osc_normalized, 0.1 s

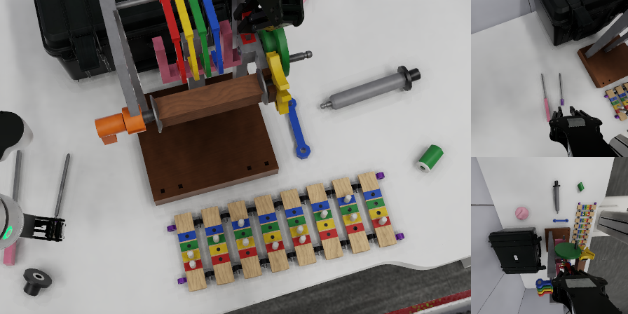R 430 -35 286, 1 43 -90, -100 0 -1, 10. L 348 251 59, 17 -7 -98, -36 -93 0, 28. Camera 110 69 822, 32 -9 -94, -27 -96 0

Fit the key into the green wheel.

[0.000, 0.000, 0.000, 0.000, 0.000, 0.000, 1.00, 0.000, 0.000, 0.000, 0.000, 0.000, 0.000, 0.07]
